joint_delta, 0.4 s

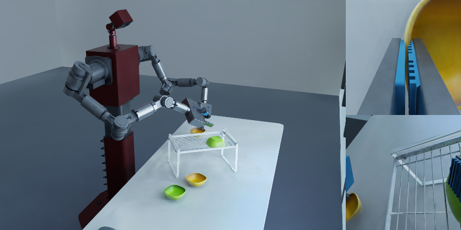R joints 149 -87 25 74 47 -40 -137, 534 23 280, 49 73 -48, 52 -69 -51, 71. L joints -104 -66 100 -87 -49 90 6, 402 397 67, 7 -39 -92, -28 -89 36, 2. Camera 949 -1678 939, -32 88 -34, 94 34 0

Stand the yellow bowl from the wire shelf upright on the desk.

R536514390468387490386501 L500500500500500500500498
